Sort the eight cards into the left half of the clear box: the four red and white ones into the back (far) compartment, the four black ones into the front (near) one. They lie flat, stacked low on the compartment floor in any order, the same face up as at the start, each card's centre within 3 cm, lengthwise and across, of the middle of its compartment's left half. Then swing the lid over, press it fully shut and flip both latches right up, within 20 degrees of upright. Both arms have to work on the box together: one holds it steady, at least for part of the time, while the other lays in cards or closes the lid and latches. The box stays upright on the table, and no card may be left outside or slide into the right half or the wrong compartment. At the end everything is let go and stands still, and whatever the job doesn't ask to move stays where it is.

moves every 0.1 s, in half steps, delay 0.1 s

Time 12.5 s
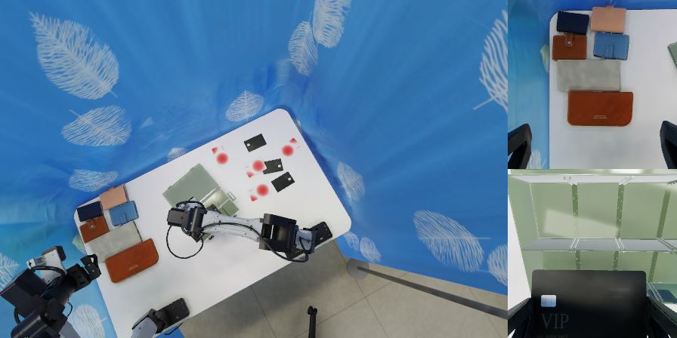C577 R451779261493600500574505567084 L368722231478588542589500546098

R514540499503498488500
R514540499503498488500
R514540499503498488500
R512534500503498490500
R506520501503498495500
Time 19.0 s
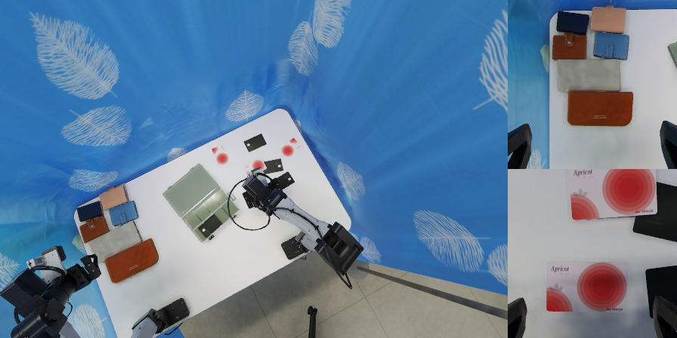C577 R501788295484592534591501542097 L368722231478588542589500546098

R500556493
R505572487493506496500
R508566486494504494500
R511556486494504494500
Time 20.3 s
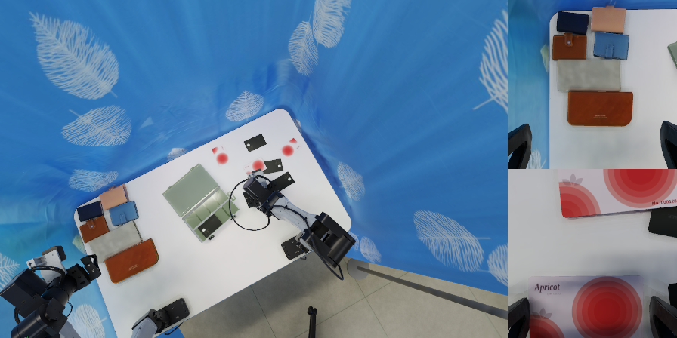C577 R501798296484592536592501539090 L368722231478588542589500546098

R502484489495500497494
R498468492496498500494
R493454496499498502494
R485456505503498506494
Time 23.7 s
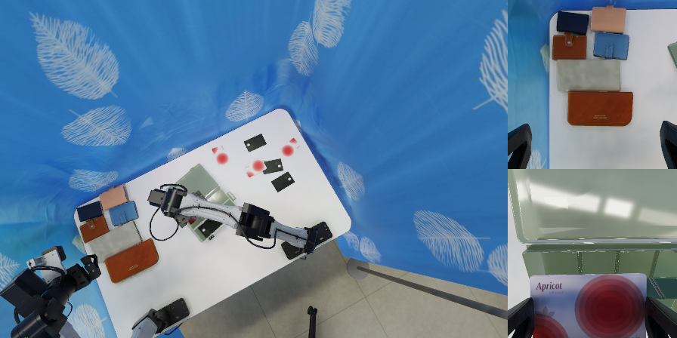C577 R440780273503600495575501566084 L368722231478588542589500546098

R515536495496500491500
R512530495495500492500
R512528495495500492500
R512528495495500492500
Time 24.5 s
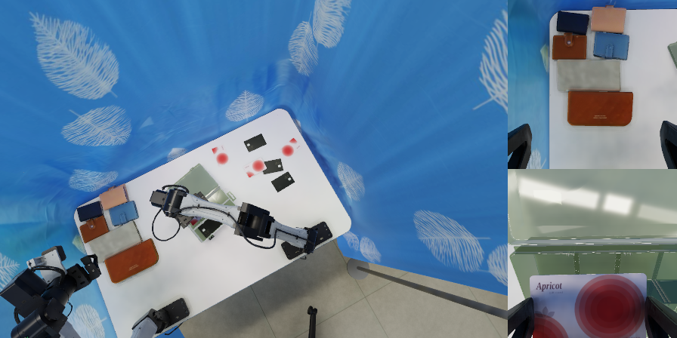C577 R441783272505600494575501566084 L368722231478588542589500546098

R503512499
R502508501
R502504501
hold
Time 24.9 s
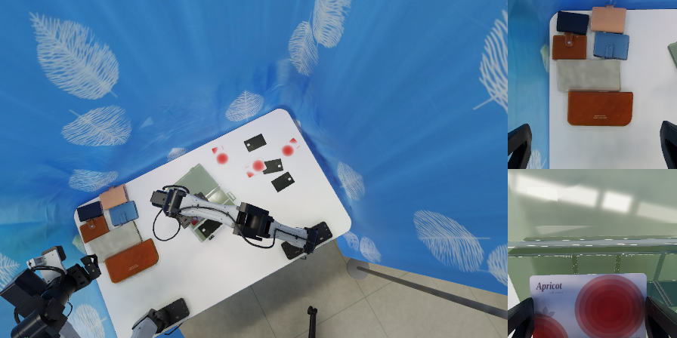C577 R441784272506600493575500566084 L368722231478588542589500546098

hold
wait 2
R500508500
R500518500
R500528500
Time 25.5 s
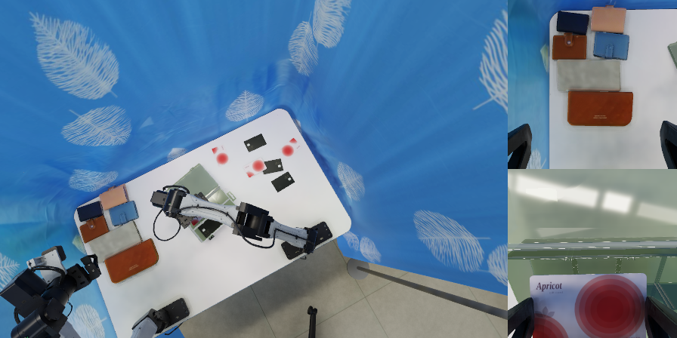C577 R441786272506600493575500566084 L368722231478588542589500546098

R499532502502500501500
R498534503
R501536503
R499530502
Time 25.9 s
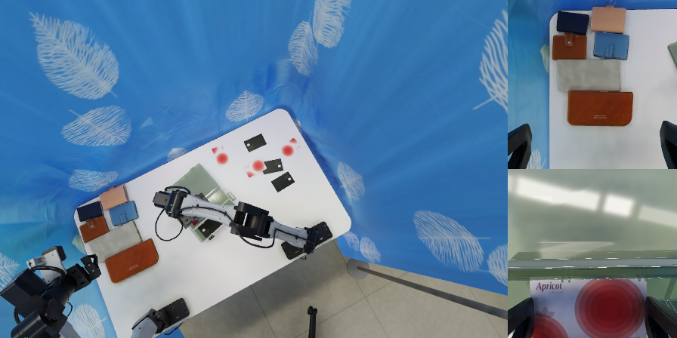C577 R440791272505600494575501566084 L368722231478588542589500546098

R502526501
R502516501
R502508501
hold
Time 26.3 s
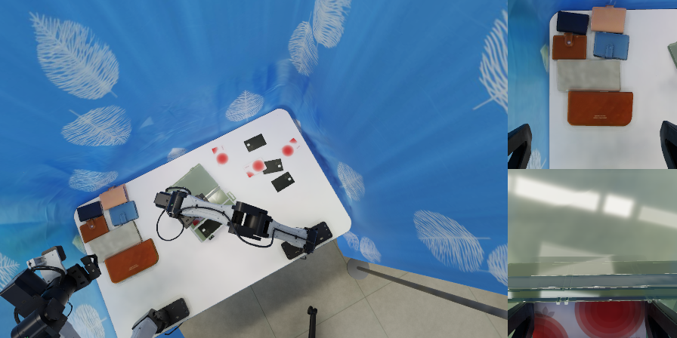C577 R440794272505600493575501566084 L368722231478588542589500546098

hold
hold
R502502501501500498514
R500500500500500500507
hold
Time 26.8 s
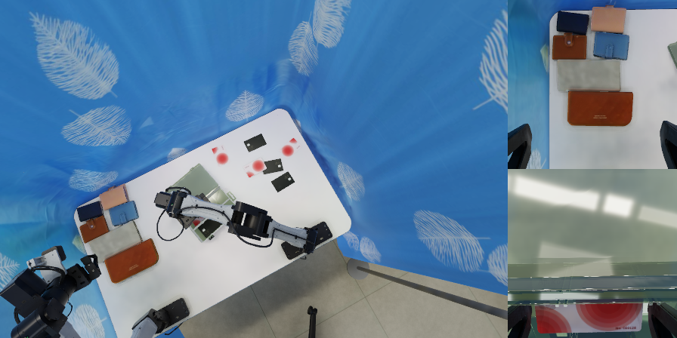C577 R440795272505600493575500566092 L368722231478588542589500546098

hold
R500476500
R500456500
R502416508
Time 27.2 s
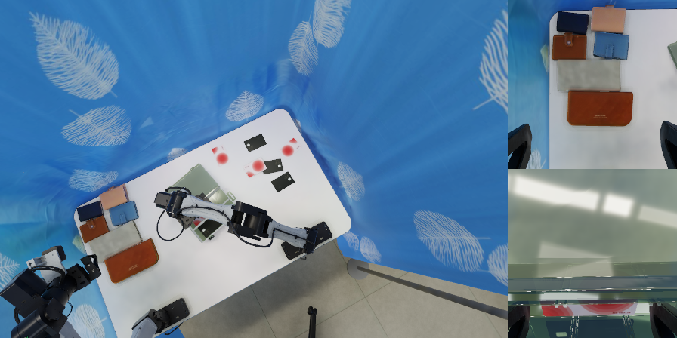C577 R441794272507600493575500566091 L368722231478588542589500546098

R500378519504502509500
R533386554514506520506
R569400587520510528506
R613418620528514528500
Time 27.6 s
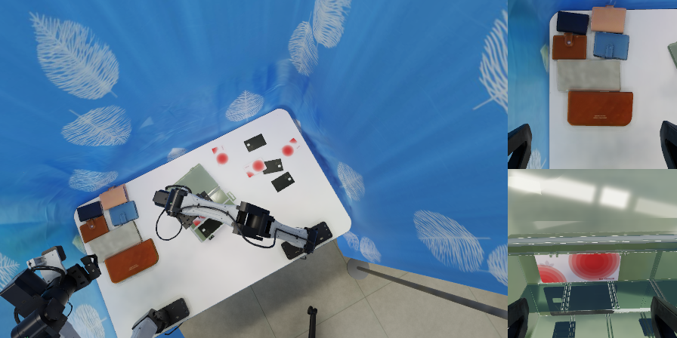C577 R445785274507600493576499565095 L368722231478588542589500546098

R633436632531514525500
R640458629534512520500
R643468624534510518500
R644468622535508516500
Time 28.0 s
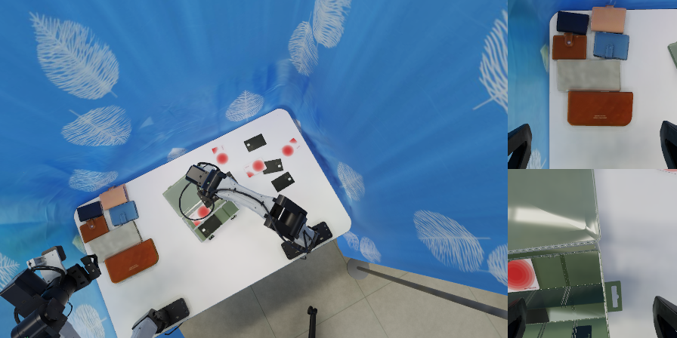C577 R465779295492599507583503556096 L368722231478588542589500546098

R644466622535508516500
R630474609533506515500
R620486596531504511500
R583520556520498505500
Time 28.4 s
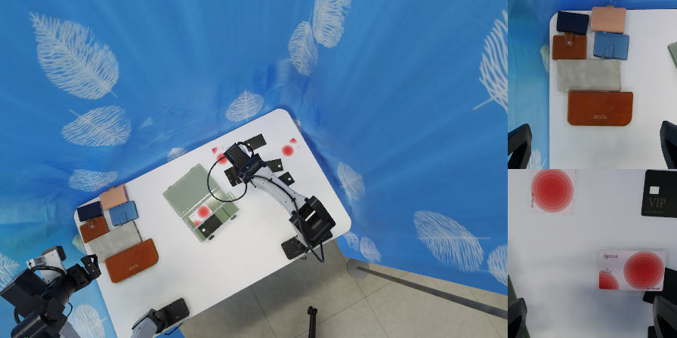C577 R488778315483595525588503548096 L368722231478588542589500546098

R550548525512494503500
R524544503506492501500
R511532493502494501500
R507516500
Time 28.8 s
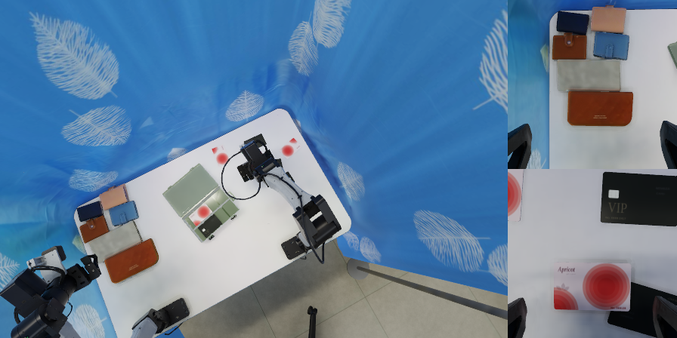C577 R496786320482593532587500549096 L368722231478588542589500546098

R504512500
R504506500
R504500500
R503496502
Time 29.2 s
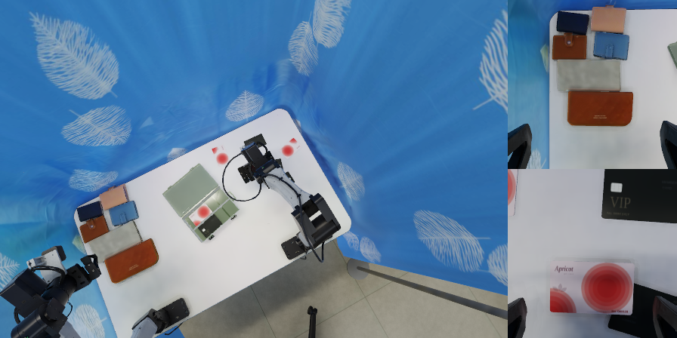C577 R497788320482593532587500550096 L368722231478588542589500546098

R502496504
R502496504
R502496504
R502496504
R502496501
R500496500
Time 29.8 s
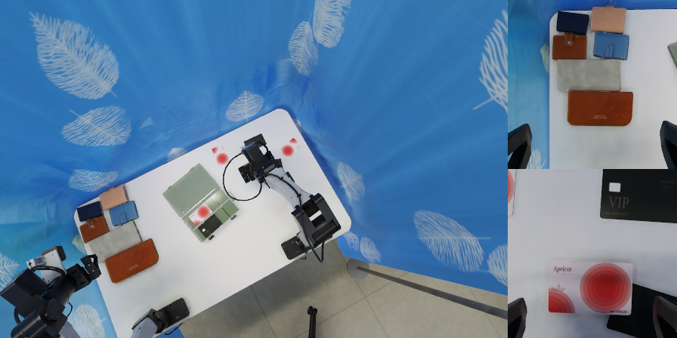C577 R497788320481593532587501550096 L368722231478588542589500546098

R500496500
R499496502
R499496502
R500496500
R500496500
R500496500
R501496503
R499496502
R499496502
R499496502
R499496502
R499496502
R499496502
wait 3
R500516500501502498500
R500534500501504498500
R503556495500506496500
R506572490495506492500
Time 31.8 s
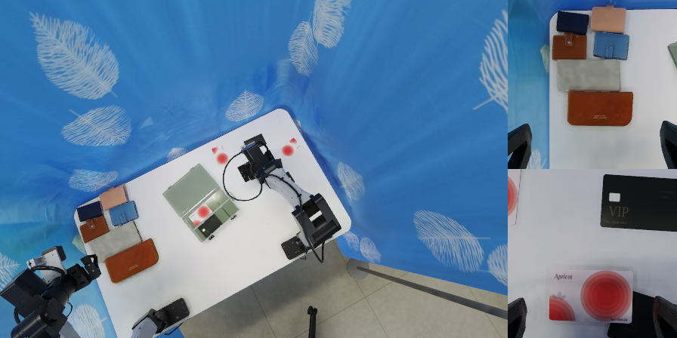C577 R496789322479591535587501550096 L368722231478588542589500546098

R512574488492506490500
R511568486491504492500
R508548486492504493500
R507536488492504493500
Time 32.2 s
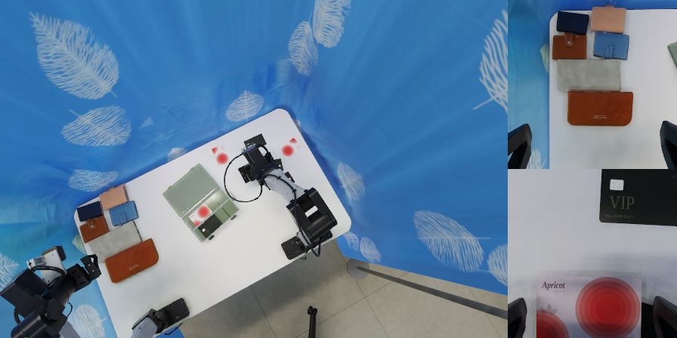C577 R496796322480591535587501549096 L368722231478588542589500546098

R507530488494504494500
R506528490494504494500
R507528488494504494495
R506528490494504494495
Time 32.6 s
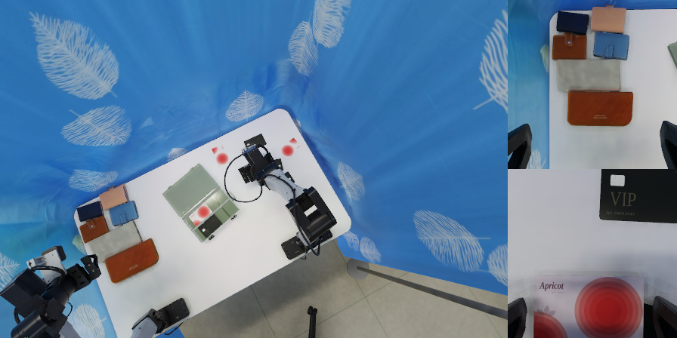C577 R496797322480591535588501548097 L368722231478588542589500546098

R505522491494502494494
R502516492496500495494
R501500491495500497494
R501486491494500499494
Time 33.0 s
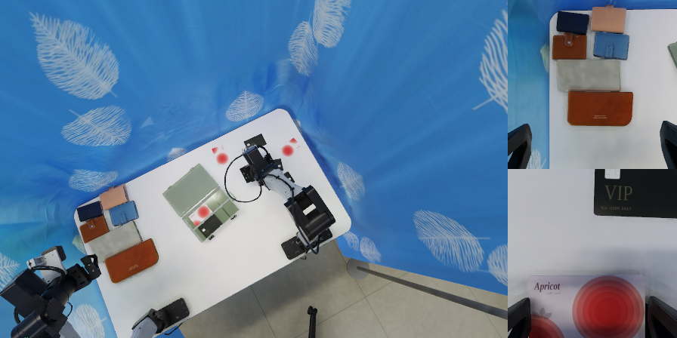C577 R497798322482592536588499547088 L368722231478588542589500546098

R498470492496500500494
R495456497499498502494
R490458501502498504495
R484458511506498506495
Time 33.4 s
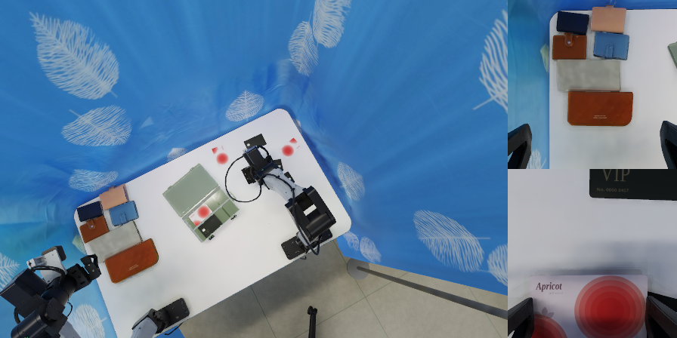C577 R500798319486594531589498546084 L368722231478588542589500546098

R480460514507498509507
R479460516508498510500
R479460516508496510500
R479460516509496508500
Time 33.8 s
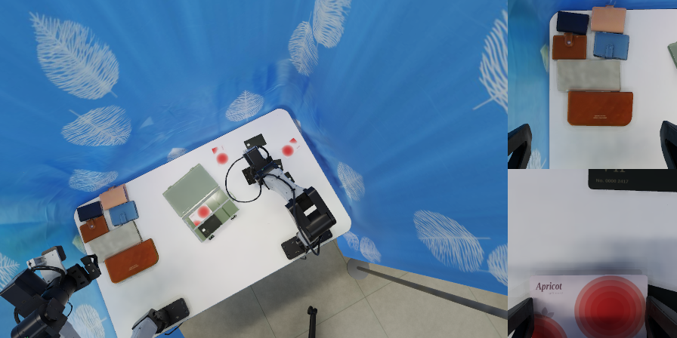C577 R500798319487594530589498546084 L368722231478588542589500546098

R482464515508498507500
R488476509506498506500
R495492504
hold
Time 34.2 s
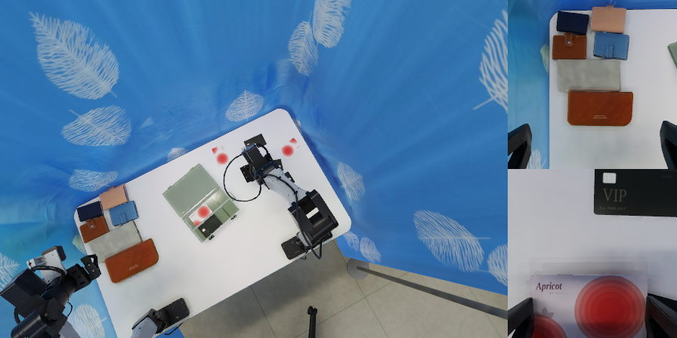C577 R498793321484593534589499546084 L368722231478588542589500546098

hold
hold
R498480499
R498458496
